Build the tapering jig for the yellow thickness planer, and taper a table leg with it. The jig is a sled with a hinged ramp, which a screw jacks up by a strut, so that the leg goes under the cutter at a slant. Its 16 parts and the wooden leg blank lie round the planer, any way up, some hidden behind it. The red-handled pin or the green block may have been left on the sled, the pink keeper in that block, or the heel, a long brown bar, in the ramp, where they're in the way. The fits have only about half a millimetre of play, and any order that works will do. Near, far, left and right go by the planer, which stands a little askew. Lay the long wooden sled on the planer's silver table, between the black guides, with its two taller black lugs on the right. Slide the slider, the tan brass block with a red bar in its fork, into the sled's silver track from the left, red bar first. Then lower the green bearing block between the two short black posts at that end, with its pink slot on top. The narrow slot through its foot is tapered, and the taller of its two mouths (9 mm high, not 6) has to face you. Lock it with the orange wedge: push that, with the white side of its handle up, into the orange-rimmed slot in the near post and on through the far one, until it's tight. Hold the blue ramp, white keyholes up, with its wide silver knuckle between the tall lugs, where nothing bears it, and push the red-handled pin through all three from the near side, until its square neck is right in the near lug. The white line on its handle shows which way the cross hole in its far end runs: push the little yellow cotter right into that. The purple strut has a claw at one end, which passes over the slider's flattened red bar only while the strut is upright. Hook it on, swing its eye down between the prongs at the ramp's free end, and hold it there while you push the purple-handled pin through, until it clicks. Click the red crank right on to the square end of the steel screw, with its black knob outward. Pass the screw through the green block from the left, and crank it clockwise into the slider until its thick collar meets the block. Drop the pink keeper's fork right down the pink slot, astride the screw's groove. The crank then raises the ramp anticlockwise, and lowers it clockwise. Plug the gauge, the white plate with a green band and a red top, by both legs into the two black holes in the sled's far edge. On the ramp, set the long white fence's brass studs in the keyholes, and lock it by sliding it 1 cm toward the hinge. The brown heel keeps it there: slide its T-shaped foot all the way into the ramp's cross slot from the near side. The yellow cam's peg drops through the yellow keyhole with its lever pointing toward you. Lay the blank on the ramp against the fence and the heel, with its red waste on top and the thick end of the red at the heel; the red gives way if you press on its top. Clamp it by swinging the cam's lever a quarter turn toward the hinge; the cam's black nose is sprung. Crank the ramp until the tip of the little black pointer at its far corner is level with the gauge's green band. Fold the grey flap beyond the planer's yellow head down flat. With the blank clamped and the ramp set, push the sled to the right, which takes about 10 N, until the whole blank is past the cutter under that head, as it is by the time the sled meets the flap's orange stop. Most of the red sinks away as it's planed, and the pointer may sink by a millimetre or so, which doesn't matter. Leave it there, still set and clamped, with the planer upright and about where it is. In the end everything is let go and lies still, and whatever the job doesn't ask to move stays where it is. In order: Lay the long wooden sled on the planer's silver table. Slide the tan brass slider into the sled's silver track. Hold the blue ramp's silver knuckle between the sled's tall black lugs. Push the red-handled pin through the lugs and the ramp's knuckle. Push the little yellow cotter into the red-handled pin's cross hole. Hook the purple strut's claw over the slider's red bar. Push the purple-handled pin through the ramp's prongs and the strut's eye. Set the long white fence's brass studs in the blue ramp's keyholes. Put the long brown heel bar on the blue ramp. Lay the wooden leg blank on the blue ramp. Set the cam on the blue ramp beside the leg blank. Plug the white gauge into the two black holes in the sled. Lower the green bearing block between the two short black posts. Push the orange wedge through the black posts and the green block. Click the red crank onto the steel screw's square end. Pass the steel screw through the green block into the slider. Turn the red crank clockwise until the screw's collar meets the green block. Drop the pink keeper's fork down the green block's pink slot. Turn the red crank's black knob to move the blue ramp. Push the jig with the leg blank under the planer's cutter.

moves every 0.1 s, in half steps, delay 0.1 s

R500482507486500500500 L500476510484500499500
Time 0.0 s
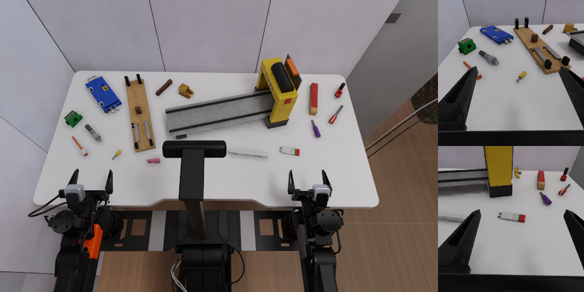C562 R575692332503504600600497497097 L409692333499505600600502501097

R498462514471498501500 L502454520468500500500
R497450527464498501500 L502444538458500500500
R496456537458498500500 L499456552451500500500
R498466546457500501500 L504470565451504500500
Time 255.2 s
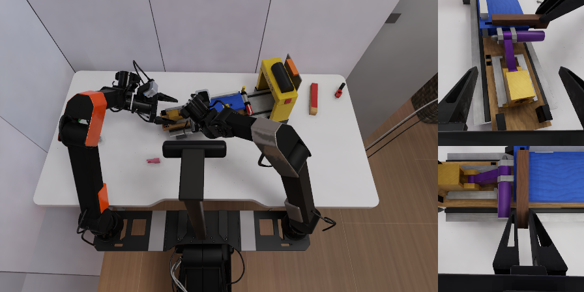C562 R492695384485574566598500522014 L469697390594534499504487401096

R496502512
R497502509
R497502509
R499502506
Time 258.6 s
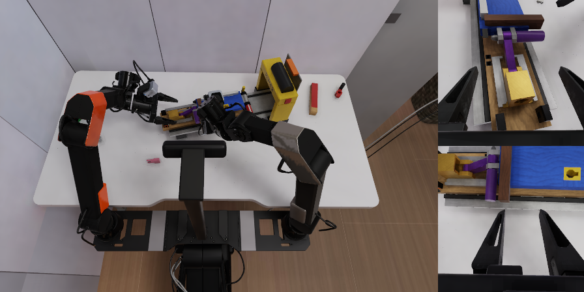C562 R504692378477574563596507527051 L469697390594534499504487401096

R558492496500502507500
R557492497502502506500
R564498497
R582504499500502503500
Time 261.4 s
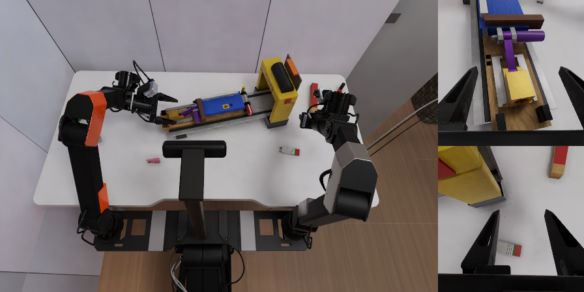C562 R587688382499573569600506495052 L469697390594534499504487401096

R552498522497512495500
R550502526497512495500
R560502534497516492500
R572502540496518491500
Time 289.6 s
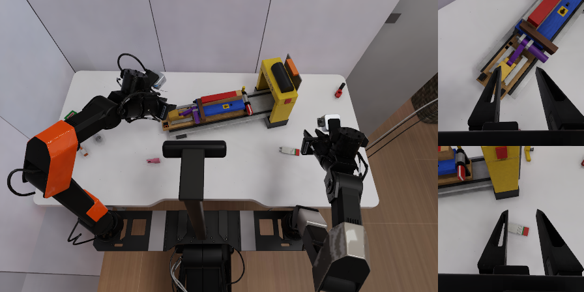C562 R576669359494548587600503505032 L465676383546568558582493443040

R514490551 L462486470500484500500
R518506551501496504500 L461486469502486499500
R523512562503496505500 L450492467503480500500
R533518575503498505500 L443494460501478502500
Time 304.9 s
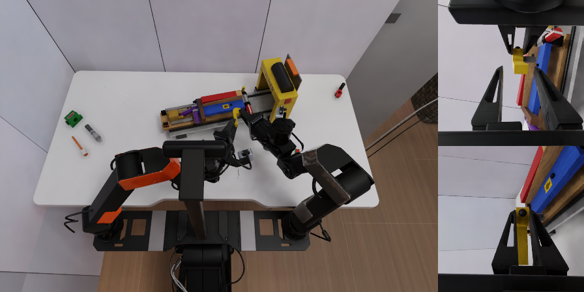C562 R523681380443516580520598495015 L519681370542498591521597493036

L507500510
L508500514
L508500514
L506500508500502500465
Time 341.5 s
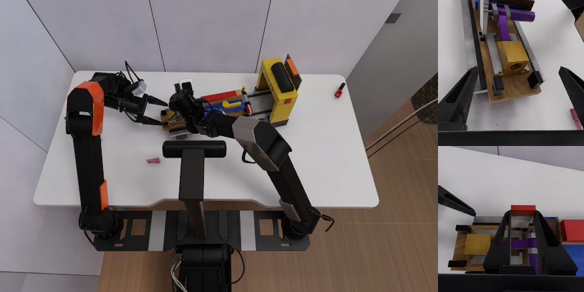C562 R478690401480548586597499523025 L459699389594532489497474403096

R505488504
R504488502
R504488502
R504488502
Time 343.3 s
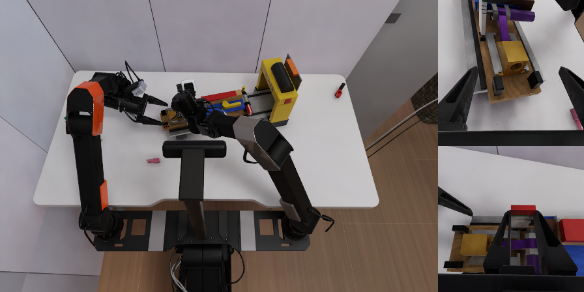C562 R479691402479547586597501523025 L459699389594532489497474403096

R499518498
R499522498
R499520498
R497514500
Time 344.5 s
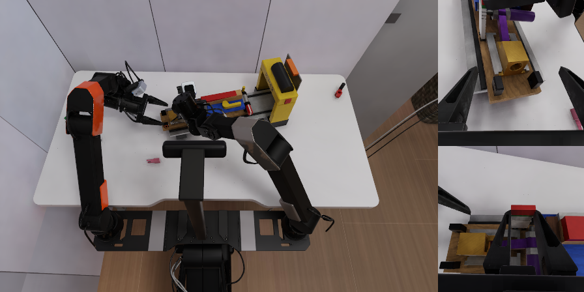C562 R479693402480547586597501523025 L459699389594532489497474403096

R499510498
R499510498
R499508498
R499508498
R499508498
R499508498
R499508498
R499508498
R499508498
R499508498
R499498498
R499486498
R499478498
R503466500
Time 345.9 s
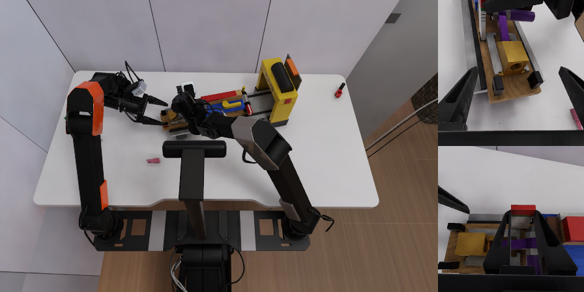C562 R479694402480549585597499523025 L459699389594532489497474403096

R503456498
R502450496508502504490
R502452496508502504490
R501456494506502505490
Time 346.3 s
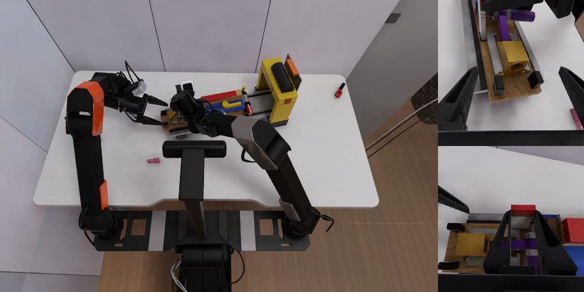C562 R478693402481550585597499523025 L459699389594532489497474403096

R502460496506502505490
R503464498506502505490
R506466501506502505490
R504466502506502505490
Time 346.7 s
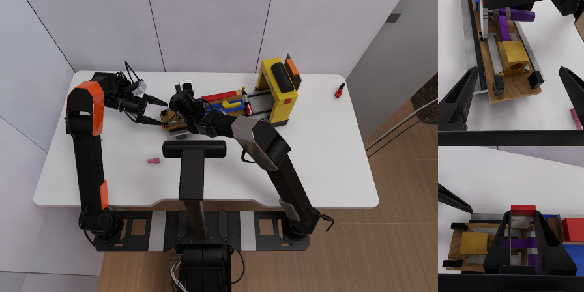C562 R478691401480549585597499523025 L459699389594532489497474403096

R503472500
R502486499
R500492500
hold
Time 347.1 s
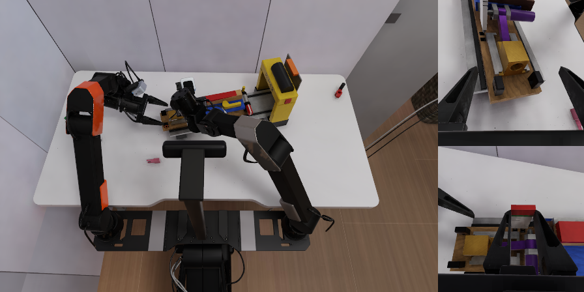C562 R479688401480547586597500523025 L459699389594532489497474403096

hold
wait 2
R500506500
R500512500502498499490
R502518499
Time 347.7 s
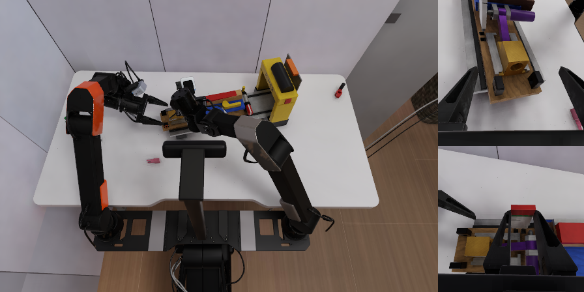C562 R478688402479546586597501523025 L459699389594532489497474403096

R503518498
R502516499
R500516500
R500516500
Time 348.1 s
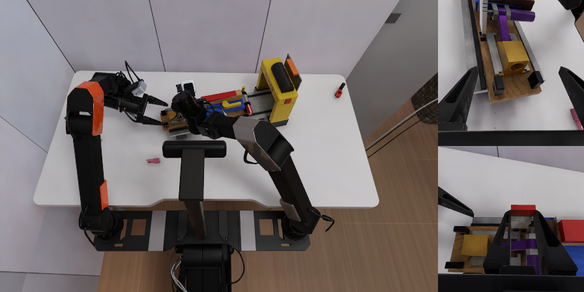C562 R478690401479546586597501523025 L459699389594532489497474403096

R501512502
R501508502
R502508499
R502508499
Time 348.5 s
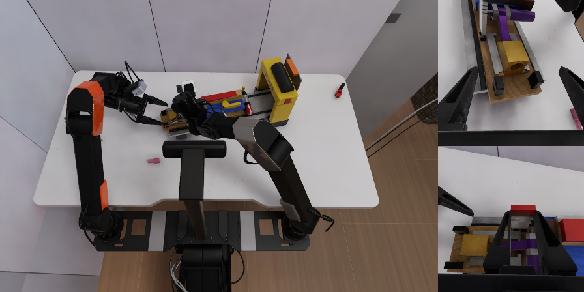C562 R478690401479546587597501523025 L459699389594532489497474403096

R500506500
hold
hold
hold
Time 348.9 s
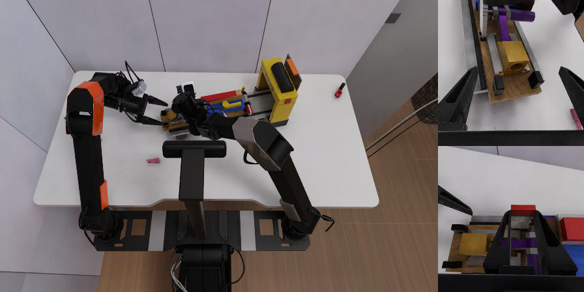C562 R479691401479546586597500523025 L459699389594532489497474403096

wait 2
R500498500
R500494500
R500498500
R500504500
R500508500
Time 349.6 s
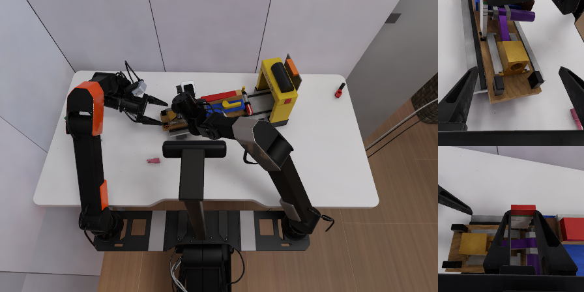C562 R478691401479546586597500523025 L459699389594532489497474403096

R500508500
R500508500
R500508500
R500510500
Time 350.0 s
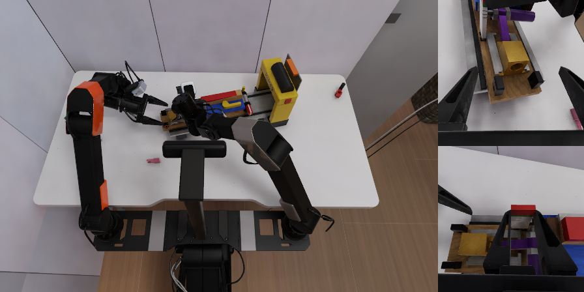C562 R478692401479546586597500523025 L459699389594532489497474403096

R502512499
R500514497
R500516497
R500516497
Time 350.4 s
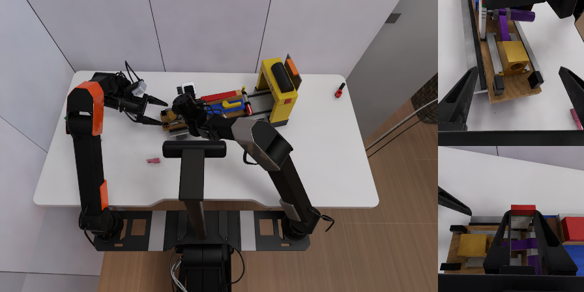C562 R479692402479545587597501523025 L459699389594532489497474403096

R499516498
R499516498
R499516498
R499516498
R499516498
R499514498
R499514498
R500514497
R499512498
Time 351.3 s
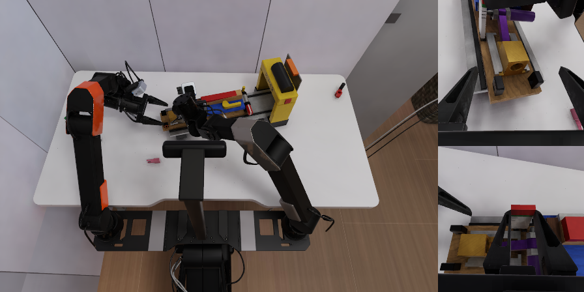C562 R478692402479544587597501523025 L459699389594532489497474403096

R502512499
R502512499
R500512497
R499512498
R500512497
R500512497
R500510497
R500510497
R500512497
R499502498
R497492500
R499494498
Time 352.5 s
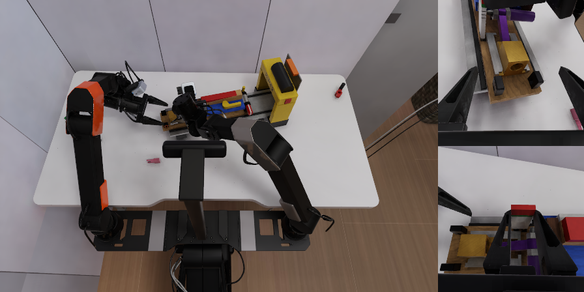C562 R478692402480545587597500523025 L459699389594532489497474403096

R502494496499498498490
R502494496
R502494496
R502498496
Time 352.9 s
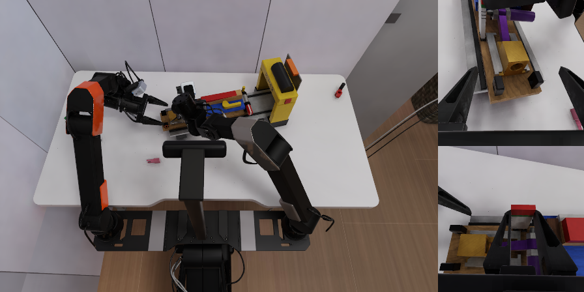C562 R478692402480546587597500523025 L459699389594532489497474403096

R502500496
R500496497
R502486499
R500486500
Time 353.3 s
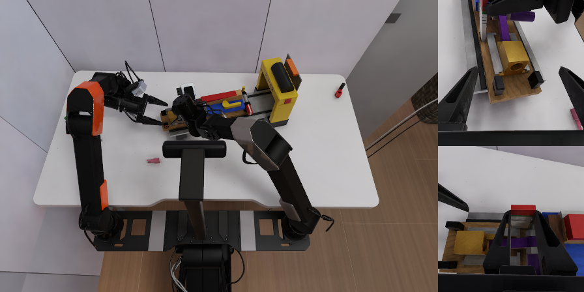C562 R479694401480547586597499524025 L459699389594532489497474403096

R500486500
R500486500
R500484500
R500486500
R500486500
R500486500
R500488500
R500490500
R500492500
R500492500
R500492500
R500492500
R500494500
R500494500
R500496500
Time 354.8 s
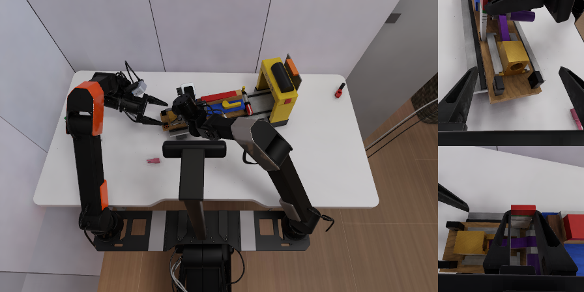C562 R479694401480547586597499524025 L459699389594532489497474403096

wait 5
R501500502
R501504502
R503506500
R502508499
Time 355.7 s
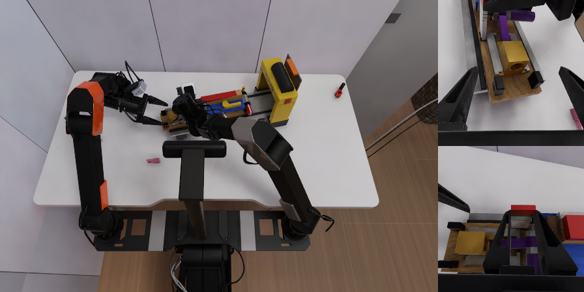C562 R479693401479546586597499524025 L459699389594532489497474403096

R500508497
R499510498
R500510500
R501510502
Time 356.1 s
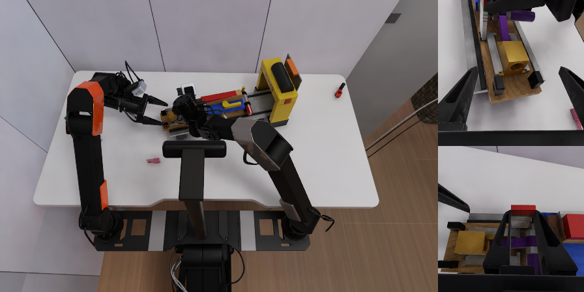C562 R479693401479546587597499523025 L459699389594532489497474403096

R501508502
R501508502
R502508503
R502508503
R501508502
R501506502
R501506502
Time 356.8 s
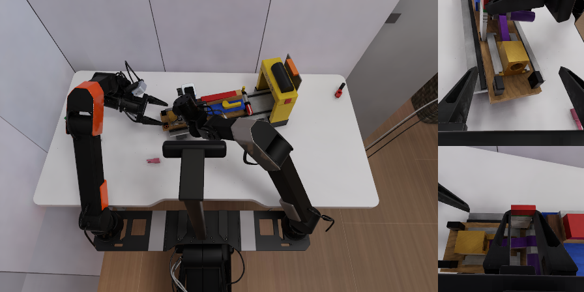C562 R479694401479546586597499524025 L459699389594532489497474403096

R501504502
hold
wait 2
R500500500500500500516
R500500500500500500516
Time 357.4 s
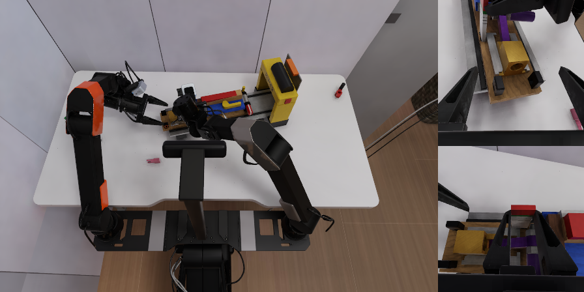C562 R479694401479546586597499524027 L459699389594532489497474403096

R500500500500500500513
hold
hold
hold
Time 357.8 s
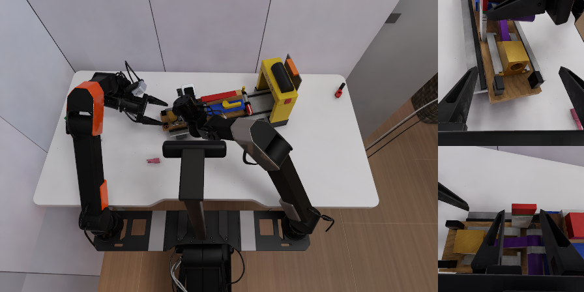C562 R479695401479546586597499524040 L459699389594532489497474403096

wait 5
R502482489 L481504501500484503500
R504464478 L462508505499468508500
R522446472498502501500 L450496501503460508474
R539436475496504501500 L448484499509460506474
R558442479493506500500 L456484496509468506485
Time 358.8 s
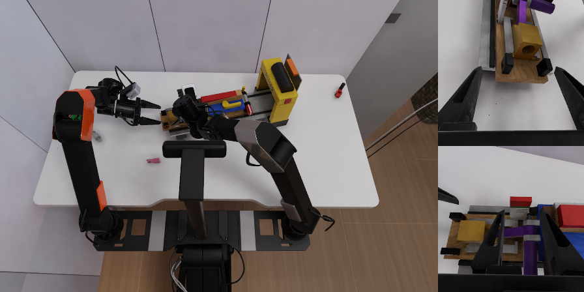C562 R482690396481550584597497524040 L451703391593536510522470407072

R567450480492506499500 L463486496506472505500
R574456480492506499500 L468490500505474504500
R553468485494504499500 L477492499505484504500
R553468482496506501500 L477494499502482503500
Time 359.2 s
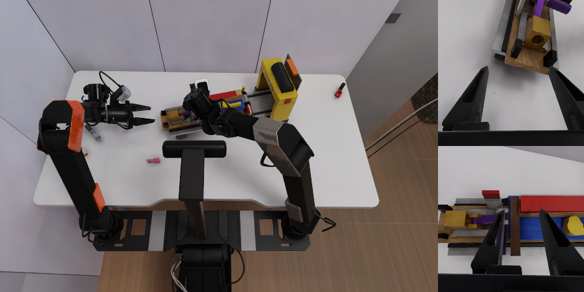C562 R494683393485555582598497520040 L445702391589538526538472412071

R559470476494506499500 L472498502502478503500
R571470472493506497500 L468500500502476503500
R551470482 L477496502502482503500
R552470481498504501500 L476496500502482503500
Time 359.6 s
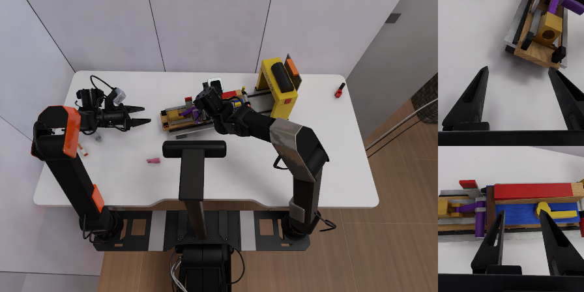C562 R505679389489559580599496517040 L440703391583540538550472418071

R561474475496504501500 L472498502501478504500
R572474470494506499500 L468500500501474504500
R553474478 L478496500502482503500
R553476478500504503500 L477496499502482503500
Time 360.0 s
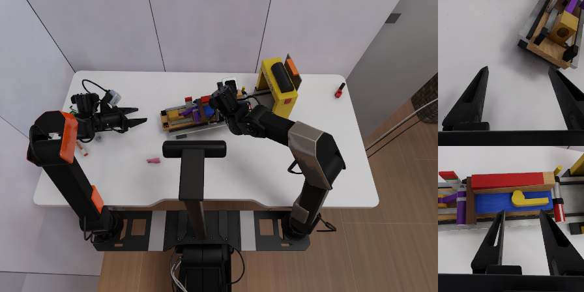C562 R516675384492562578599495514040 L435703392576543549562473427071

R562482474498504501500 L472498502501478504500
R574482470497506500500 L468500500501476504500
R554480477 L476496500501482502500
R553482475501504502500 L476496500501482502500
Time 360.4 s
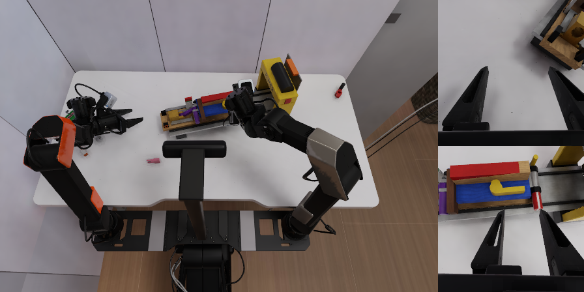C562 R527674380495563577599495511040 L431704392568544559572474436071

R563488471498504501500 L472498502501478504500
R575492467 L468500500501476504500
R554486477501504502500 L478498500501482502500
R553490475501506502500 L477498499501482502500
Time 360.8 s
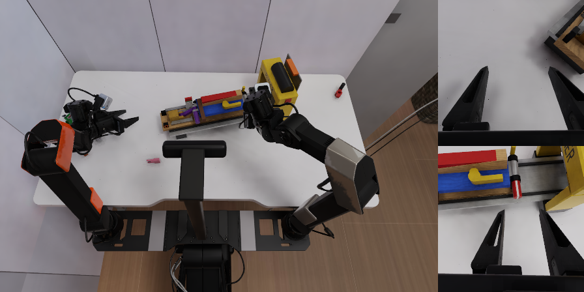C562 R539673375497565576599494509040 L426705393558546567581475448071

R560496470500504503500 L471500501501478504500
R573500464500506503500 L468500500501476504500
R554494472502506503500 L478496500500484503500
R553496471 L478498500500482503500
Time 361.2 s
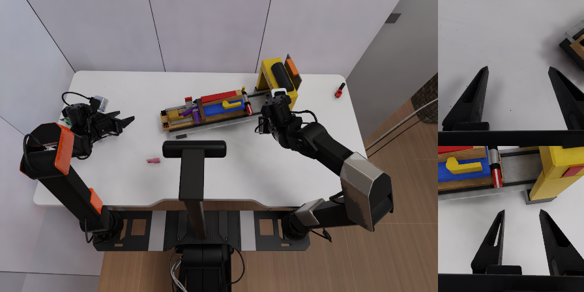C562 R549673370499565576600496506040 L421705393547548574588477459071

R559504466500504503500 L472498502501476504500
R569506459501508504500 L473500499501476504500
R548500471502504503500 L483498500501486502500
R548504467505504504500 L484498499501486502500
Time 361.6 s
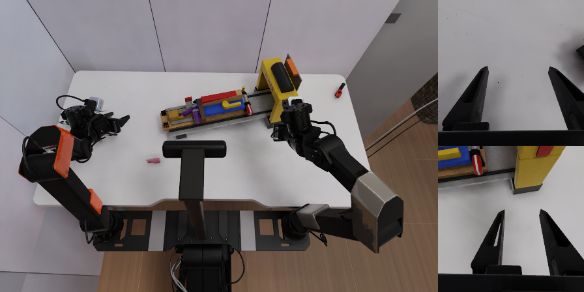C562 R560676364499567574600497504040 L415706394534550580594479473071

R552510459505506504500 L476500500500478503500
R561514450505508504500 L473500499500476503500
R544504465505504504500 L483498500501484502500
R540506460509506503500 L483498500501484502500
